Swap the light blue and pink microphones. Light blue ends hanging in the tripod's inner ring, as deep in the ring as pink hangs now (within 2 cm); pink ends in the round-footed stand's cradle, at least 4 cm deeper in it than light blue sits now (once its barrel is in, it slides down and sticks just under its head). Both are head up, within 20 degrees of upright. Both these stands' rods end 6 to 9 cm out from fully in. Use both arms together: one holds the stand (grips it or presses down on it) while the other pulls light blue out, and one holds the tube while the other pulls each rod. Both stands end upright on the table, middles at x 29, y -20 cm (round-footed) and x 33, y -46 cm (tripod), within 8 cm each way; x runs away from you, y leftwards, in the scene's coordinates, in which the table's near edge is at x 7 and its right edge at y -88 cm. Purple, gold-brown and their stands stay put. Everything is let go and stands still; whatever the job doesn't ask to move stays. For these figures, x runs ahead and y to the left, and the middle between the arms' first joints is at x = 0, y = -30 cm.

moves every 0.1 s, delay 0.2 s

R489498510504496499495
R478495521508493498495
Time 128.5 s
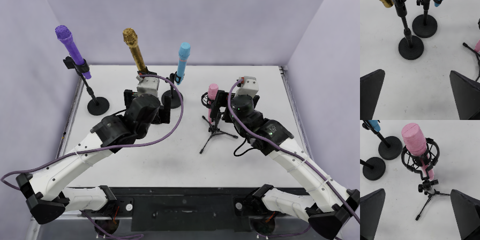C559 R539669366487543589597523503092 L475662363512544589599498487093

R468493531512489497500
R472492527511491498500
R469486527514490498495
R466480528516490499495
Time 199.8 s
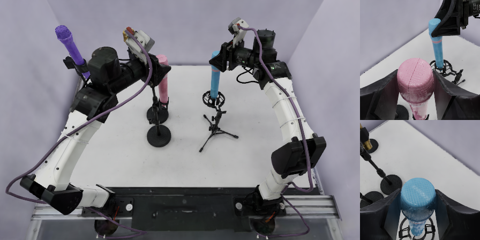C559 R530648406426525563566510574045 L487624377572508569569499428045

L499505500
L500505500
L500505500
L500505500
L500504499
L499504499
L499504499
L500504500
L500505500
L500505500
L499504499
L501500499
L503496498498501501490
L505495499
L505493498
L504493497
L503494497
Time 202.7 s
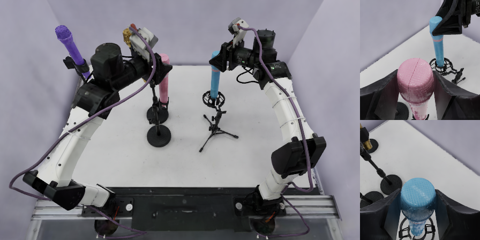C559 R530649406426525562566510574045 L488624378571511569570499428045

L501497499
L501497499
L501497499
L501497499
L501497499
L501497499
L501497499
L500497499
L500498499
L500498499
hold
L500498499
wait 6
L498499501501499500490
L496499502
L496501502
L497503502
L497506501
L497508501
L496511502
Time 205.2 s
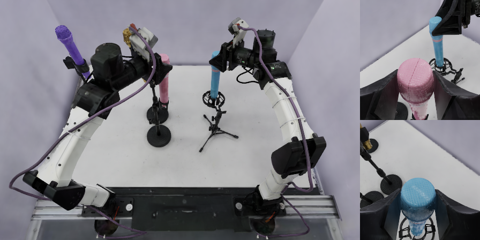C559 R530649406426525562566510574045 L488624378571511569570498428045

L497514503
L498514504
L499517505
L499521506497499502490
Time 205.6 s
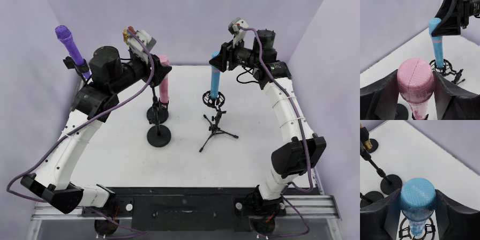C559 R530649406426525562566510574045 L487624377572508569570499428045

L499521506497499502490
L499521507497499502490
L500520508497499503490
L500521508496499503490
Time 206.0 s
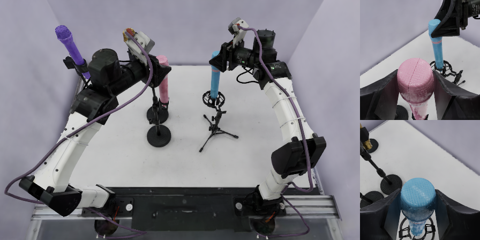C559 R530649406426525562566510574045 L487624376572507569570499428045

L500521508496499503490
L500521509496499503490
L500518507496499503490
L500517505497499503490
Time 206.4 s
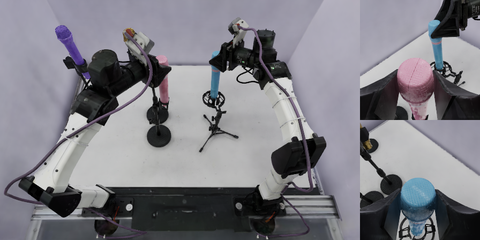C559 R530649406426525562566510574045 L487624376572505569570499428045

L500516505497499503490
L500515504497499503490
L499515505497499503490
L499515505497499503490
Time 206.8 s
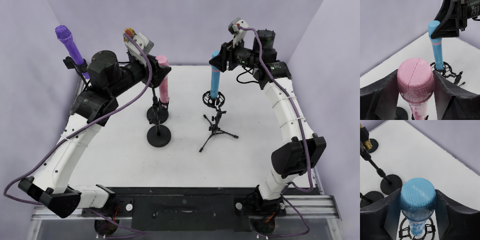C559 R530649406426525562566510574045 L487624376572505570570499428045

L499514505497499503490
L500514504496499503490
L500514504496499503490
L500514504496499503490
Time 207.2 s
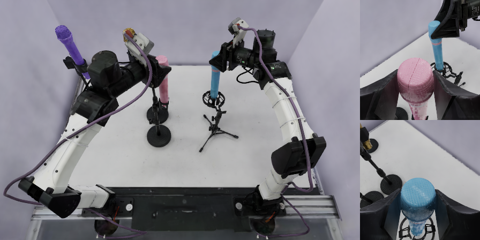C559 R530649406426525562566510574045 L487624376572505570570500428045

L499514504496499503490
L499514504496499503490
L499514504496499503490
L500514504496499503490
L500514503496499503490
L500514504496499503490
L502506502497500503490
L504498500497501503490
L505493501497501503490
L503487500497500503490
L501487497
L500492497
L497477495507500498490
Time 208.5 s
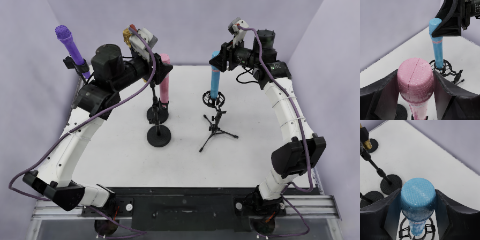C559 R530649406426525562566510574045 L489626378571513569570496428045

L494467494511499497490
L494466494512499497490
L494466494512499497490
L494466494512499497490
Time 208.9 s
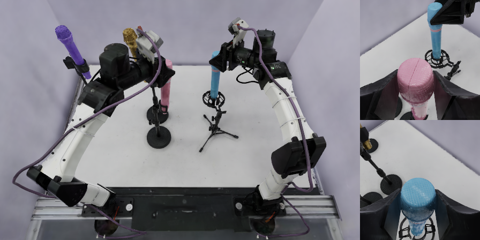C559 R530649406426525563566510574045 L490631379571520567569493428045

L495467495511499496490
L496468496511499496490
L497469498511499496490
L499474500510500496490
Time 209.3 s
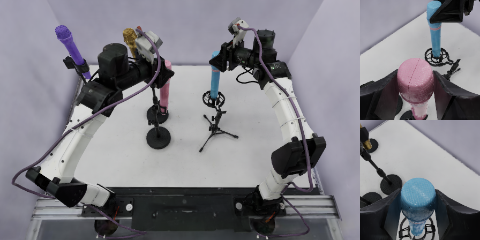C559 R530649406426525563566510574045 L489630377572520567569494428045

L500481503508500497490
L501491506505499498490
L502497508503499499490
L502501507
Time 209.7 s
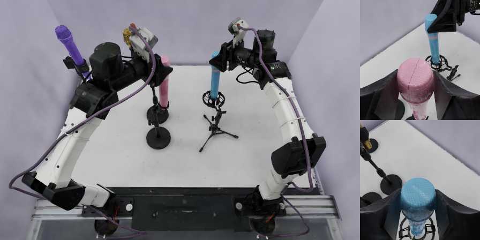C559 R530649406426525563566510574045 L488623375572513568569497427045

L502503507
L501504506
L501506505
L501507504
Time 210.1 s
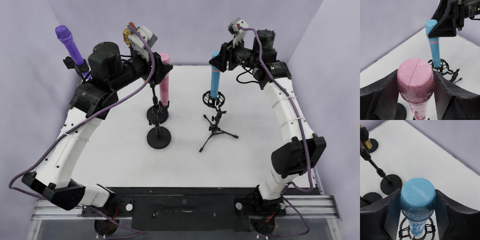C559 R530649406426525563566510574045 L488621376572510568569498427045

L501507502
L500507502
L500507501
L500506501
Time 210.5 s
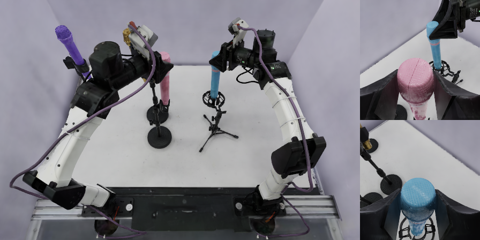C559 R530649406426525563566510574045 L489621377572510569569499428045

L501506500
L500504500
L500503500
L499502500
hold
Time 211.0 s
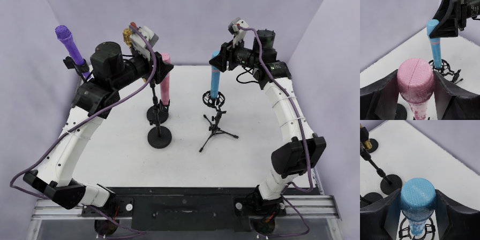C559 R530649406426525563566510574045 L489622377572511568569498428045

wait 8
L500501496
L499501494
L498501494
L497500495
L497497494
L497496494
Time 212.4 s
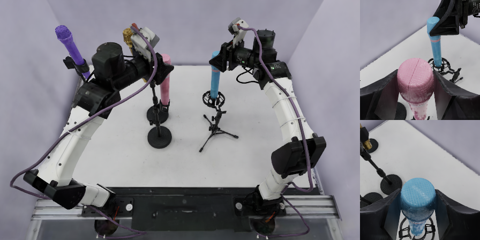C559 R530649406426525563566510574045 L489624377572512568569498428045

L498496495
L498496495
L498496495
L499496496
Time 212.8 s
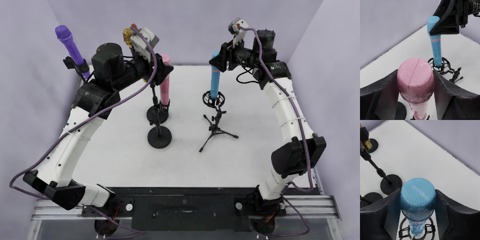C559 R530649406426525563566510574045 L489624377572512569569498428045

L499497497
L500498499
hold
hold
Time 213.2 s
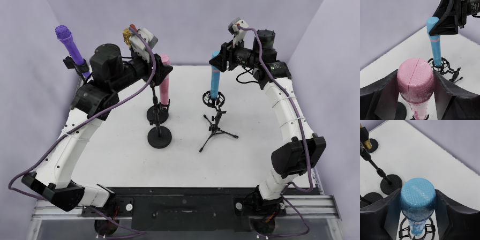C559 R530649406426525563566510574045 L488623376572511569569498428045

hold
L502500499
L503500499
L503501499
L502501499
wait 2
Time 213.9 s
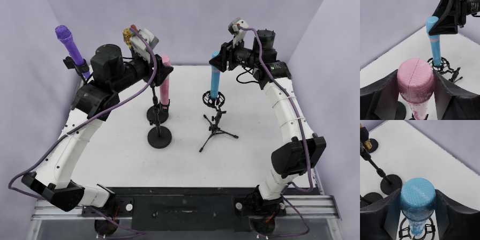C559 R530649406426525563566510574045 L489624376571512569570498428045

hold
hold
hold
L502499500
L502498500
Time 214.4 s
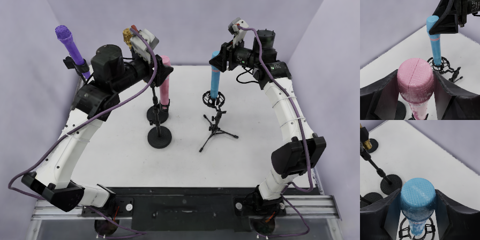C559 R530649406426525563566510574045 L489624376571512569570498428045

L502498500
L501498500
L501498500
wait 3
L502498501
L503498502
L503498502
L502499502
L501500502
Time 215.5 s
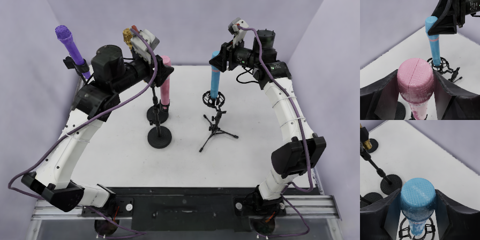C559 R530649406426525563566510574045 L489624375572512569569498428045

L501501502
L501503502
L501505502
L501506502
L500506501
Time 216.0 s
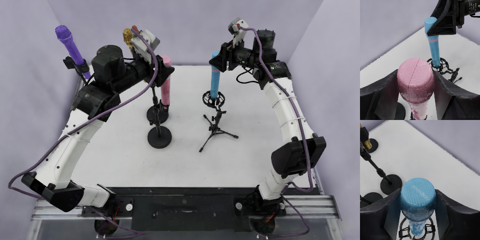C559 R530649406426525563566510574045 L490624376572511568569498428045

L499505500
L499504499
L499501499
hold
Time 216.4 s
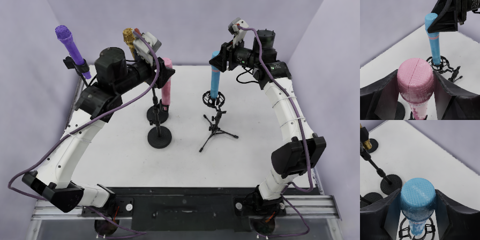C559 R530649406426525563566510574045 L490627376572512568569498428045

L499498499
L499498499
L499498499
L499498499
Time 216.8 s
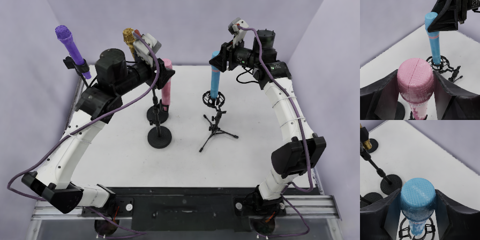C559 R530649406426525563566510574045 L490627376572512568569498428045

hold
hold
hold
hold
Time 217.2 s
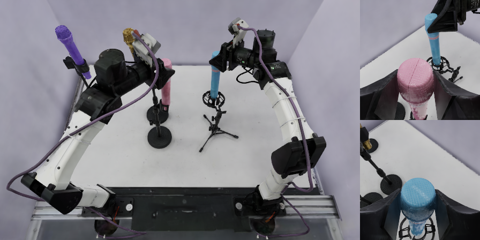C559 R530649406426525563566510574045 L490627376572511569569498428045

hold
R500508498 L499508500
R501515497 L498516500
R501522495 L498522500
R502515492503499500490 L498523500
R502508489508499500490 L498527500
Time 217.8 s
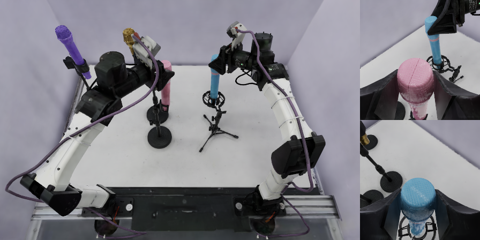C559 R530656406426529561566513574045 L489630375571512569570498428045

R502507487510499500490 L498532500
R502513486511498500490 L497537500
R501517488510498499490 L498537500
R500514491509499499490 L498534501
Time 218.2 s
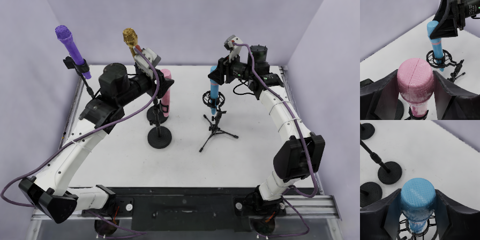C559 R531667404427531560566514574045 L489639375571511569570498428045

R500508493509499499490 L499531502
R501500495510499500490 L499530503
R502495497511499500490 L501529503497500502490
R501492498511499500490 L501527503497500502490
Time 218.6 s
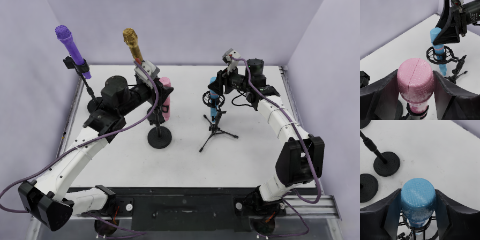C559 R531679401427533560566513574045 L488646374572508569570499428045

R500488498510499500490 L501524503496500503490
R500487498509499500490 L500524504496500503490
R501488498509499500490 L499524504496500503490
R501491498508499500490 L499525504496500503490
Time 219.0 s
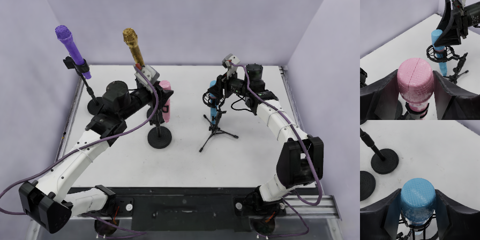C559 R531682400427532560566512574045 L488649373572507569570499428045

R501493498508499500490 L500524503496500503490
R501493498507499500490 L500525503496500503490
R500491498508499500490 L500525503495500503490
R500490498507499500490 L499524504495500504490
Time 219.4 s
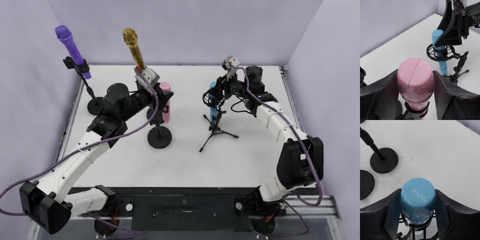C559 R532684399427531561566511574045 L488651373572506569570499428045

R500490498506499500490 L500523504494500504490
R500490499506499500490 L500523504494500504490
R500491498505499500490 L500523503494500504490
R500490498505499500490 L500523504494500504490
